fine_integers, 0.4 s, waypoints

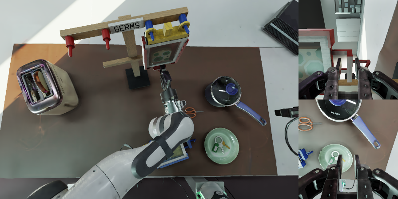R 492 -481 324, 0 0 -100, 8 -100 0, 23. L 708 -69 194, 97 22 0, -1 0 -100, 30. Camera 470 4 763, 15 -2 -99, 0 -100 2
49152,-48104,32429,31354,1289,-27,2343,70798,-6875,19380,-13089,10469,-10370,3007

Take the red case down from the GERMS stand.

49150,-48110,32429,31348,1302,-23,2351,71688,-7372,18964,-12961,10388,-10400,2968
